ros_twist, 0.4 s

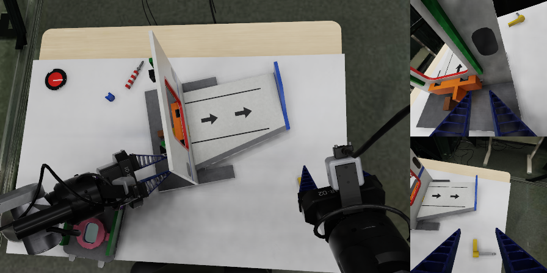R 244 -319 201, 72 19 -66, 26 -97 0, 58. L 260 -12 69, 41 -82 -41, -89 -25 -39, 30. Camera 155 -203 856, 21 13 -97, 3 -99 -13

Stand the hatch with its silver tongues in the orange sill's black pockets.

right_twist: {linear: {x: 0.000, y: 0.000, z: 0.000}, angular: {x: 0.00, y: 0.00, z: 0.00}}
right_gripper: {position: 0.058}
left_twist: {linear: {x: -0.032, y: 0.033, z: 0.007}, angular: {x: 0.19, y: 0.36, z: 0.34}}
left_gripper: {position: 0.030}
